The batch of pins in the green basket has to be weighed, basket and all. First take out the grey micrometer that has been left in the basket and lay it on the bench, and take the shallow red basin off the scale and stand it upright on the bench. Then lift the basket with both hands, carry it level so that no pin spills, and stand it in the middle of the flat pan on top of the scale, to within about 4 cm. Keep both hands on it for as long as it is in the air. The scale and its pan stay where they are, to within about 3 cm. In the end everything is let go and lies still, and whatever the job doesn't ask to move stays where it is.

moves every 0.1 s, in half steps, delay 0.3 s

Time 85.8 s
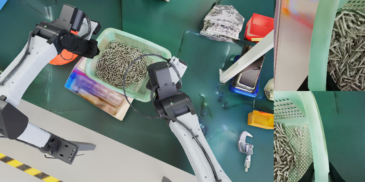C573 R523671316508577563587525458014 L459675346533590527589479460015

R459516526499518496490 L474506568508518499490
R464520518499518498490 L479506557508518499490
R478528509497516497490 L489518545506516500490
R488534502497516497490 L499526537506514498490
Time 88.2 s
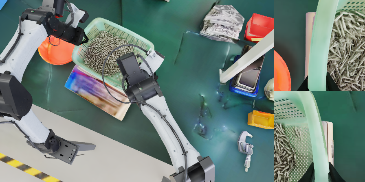C573 R508676326515576564583525451014 L447681361539588527585478451015

R502528495491498499490 L496520495494500507490
R502526495492498497490 L493520494494500507490
R502526495492498497490 L493518494494500507490
R502524495492498497490 L493518494494500507490
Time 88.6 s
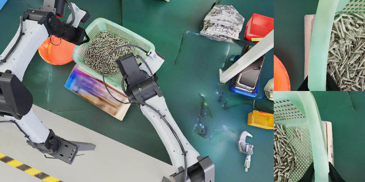C573 R508676326516575564582526449014 L448681362540588527584478450015

R502524495492498497490 L493518494494500507490
R502524495492498497490 L491518493494500507490
R503524497492498497490 L491518493494500507490
R501524497492498497490 L493518492494500507490
R501522497493498498490 L493518492494500507490
R501522497493498498490 L491518493494500507490
R501522497493498498490 L491518493494500507490
R501520497495498498490 L493518492494500507490
R501520497495498498490 L491518493494500507490
R501520497495498498490 L491518493494500507490
R501520497495498498490 L491518493494500507490
R501520497495498498490 L491518493494500507490
R501520497495498498490 L491518493494500507490
R501520497493498498490 L491518493494500507490
R501514497495498498507 L491510493494500507507
R501506497495498498500 L491504493494500507500
R501506497495498498540 L491504493494500507540
R499506498495496498540 L488504492494498507540
R497484510504498500528 L488498496493488503527
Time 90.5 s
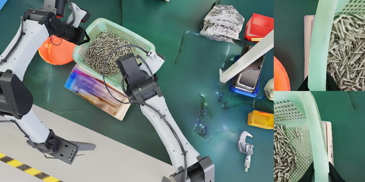C573 R508676326516576563582526448014 L449681362540588528583478449015

R501464513511500500510 L489494498491480499509
R505464513510500498505 L489494498490478497500
R507464512511500496500 L489494498489476498500
R508462514511500496500 L489492500490476497500
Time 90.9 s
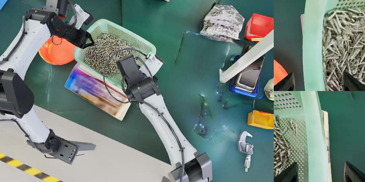C573 R507682324515581557582522448059 L449683362539589526579482441060

R509466512509500496500 L491490504494476496500
R505448496509502496500 L485468499496480495500
R500432483509502496500 L478448493496484495500
R488400464513502499500 L469416486500488496500
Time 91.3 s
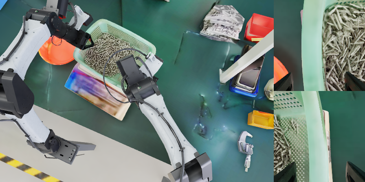C573 R507682324514581557583522448062 L448683361537590524580482443062

R475368452517500506500 L458392484504490494500
R471350453523502510500 L458390484509492495500
R480360469527502513500 L474412493512494493500
R486368475527506513500 L479424491511496494500
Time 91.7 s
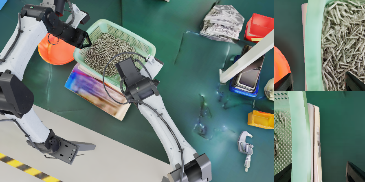C573 R509682319520583552584513448062 L446678358535591520583479448062

R493398488522506513500 L488450490506498493500
R492416495522506513500 L490462497506498493500
R493424498520504514500 L497472497506498493500
R495426498519504512500 L497474497506496493500
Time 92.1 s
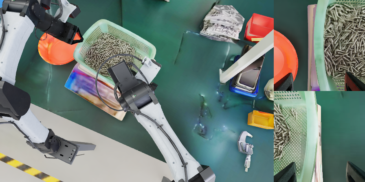C573 R506672313519582554585513449062 L441667356535591522584480449062

R495426498519504512500 L497476497504496494500
R496426500519504512500 L496476495504496494500
R496432500519504512500 L499476496504496494500
R498452501514502508500 L499480496502496495500
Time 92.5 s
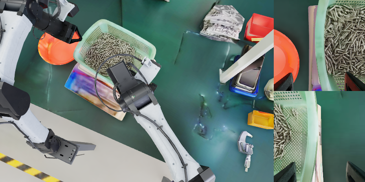C573 R506671312519582554585514449062 L440666356535591523584480449062

R498480501506502504500 L499490498
R499504503
R496512501
R496512501
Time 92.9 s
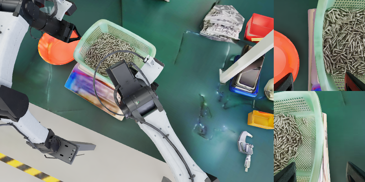C573 R505661312516578561583523449062 L440663356537589525583480449062

R498512501
R499512503
R499512503
R499512503
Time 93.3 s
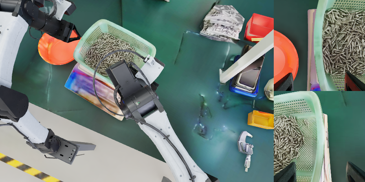C573 R505660312516577561582524449062 L440663356538589525584479450062

R499510503
R499510503
R499510503
R500508500
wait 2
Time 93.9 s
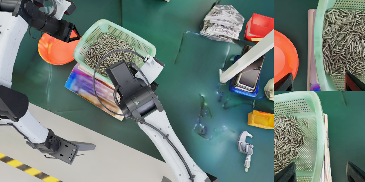C573 R505661312516577561582524449062 L440663356538589525584479450062

hold
hold
hold
hold
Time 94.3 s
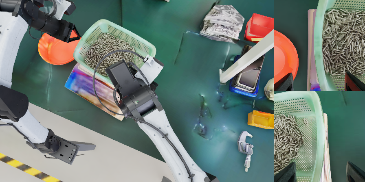C573 R505661312516578561583523449062 L440663356538589525584479450062

hold
hold
hold
hold
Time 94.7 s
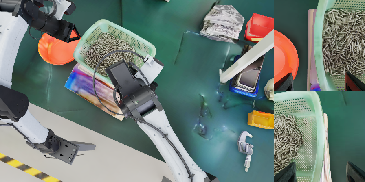C573 R505661312516578561583523449062 L440663356538589525584479450062

hold
hold
hold
hold
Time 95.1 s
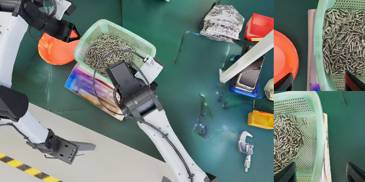C573 R505661312516578561583523449062 L440663356538589525584479450062

done
